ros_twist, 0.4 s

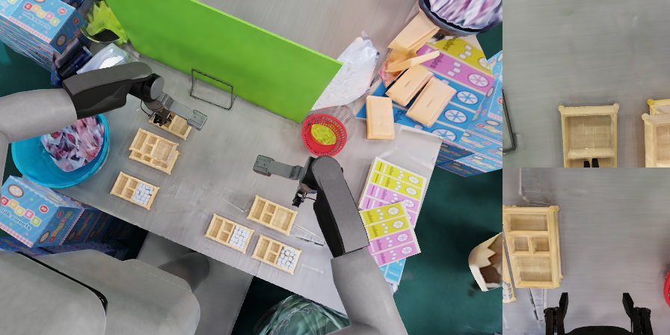R 387 -240 103, 0 0 -100, 100 0 0, 70. L 449 221 28, 0 1 -100, -100 7 0, 2. Camera 232 -151 1071, 16 7 -99, 38 -92 0

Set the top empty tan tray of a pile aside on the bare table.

right_twist: {linear: {x: 0.000, y: 0.000, z: 0.000}, angular: {x: 0.00, y: 0.00, z: 0.00}}
right_gripper: {position: 0.070}
left_twist: {linear: {x: 0.000, y: -0.001, z: -0.014}, angular: {x: 0.00, y: 0.00, z: 0.01}}
left_gripper: {position: 0.021}
